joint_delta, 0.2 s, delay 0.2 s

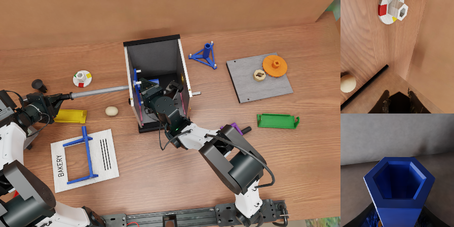R joints 36 116 56 49 8 97, 452 58 158, 86 48 -18, -20 -1 -98, 29. L joints 29 103 69 -22 47 -67, 430 350 155, 69 -45 -57, 66 6 75, 18. Camera 54 -9 947, 34 -2 -94, -9 -100 -1

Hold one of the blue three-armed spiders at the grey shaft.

R500497500501498503493 L460462456544471453493
